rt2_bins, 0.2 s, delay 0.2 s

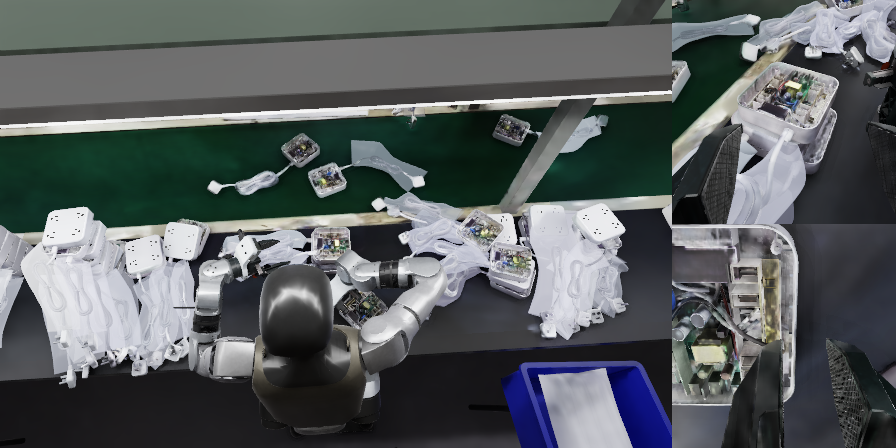R 207 -100 42, -1 -1 -100, 76 64 -2, 20. L 277 66 173, 39 -88 -26, -91 -41 0, 60. Camera -167 -48 1075, 49 -3 -87, -7 -100 -1

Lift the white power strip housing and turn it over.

0 117 122 130 134 132 130 193 128 128 128 128 128 128 68
